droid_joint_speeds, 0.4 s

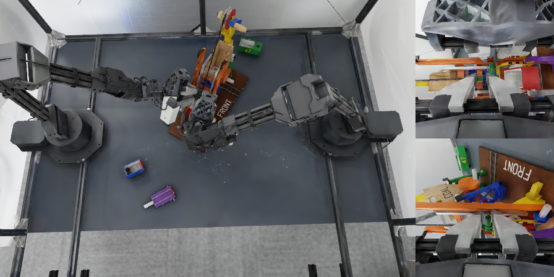R joints 8 41 -16 -49 97 -136, 77 -10 117, 79 -27 -54, -48 28 -83, 13. L joints 14 2 45 10 -20 59, 101 23 139, 16 -87 -46, -49 33 -80, 16. Camera -319 -13 968, 30 1 -95, -2 -100 -1

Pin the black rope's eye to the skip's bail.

[0.01, -0.02, 0.03, 0.01, 0.00, 0.02, 0.78, -0.01, 0.00, 0.00, -0.04, 0.00, 0.04, 1.00]
